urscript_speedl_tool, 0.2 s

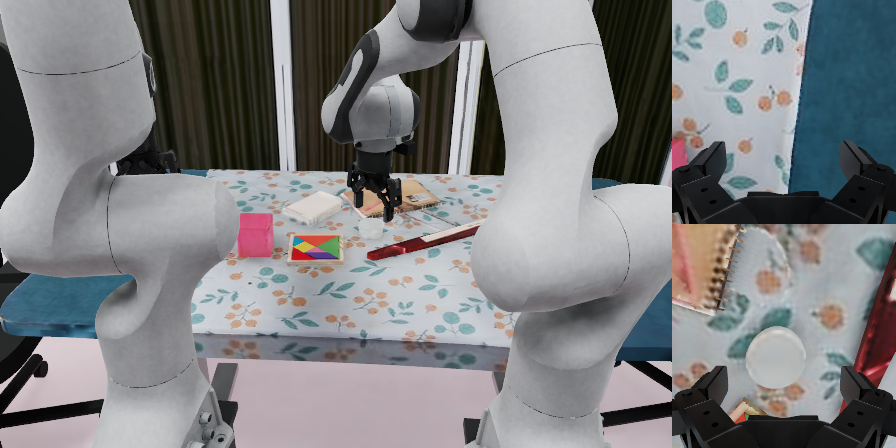R 79 580 1119, 0 100 0, 66 0 -75, 85. L -369 481 982, 0 100 0, -100 0 0, 85. Camera 643, 0 48 88, 100 1 0

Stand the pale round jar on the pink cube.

speedl(in_tool([0.000, 0.000, 0.000, 0.00, 0.00, 0.00]), a=5) # right
rq_move(0) # right
speedl(in_tool([0.000, 0.000, 0.000, 0.00, 0.00, 0.00]), a=5) # left
rq_move(0) # left
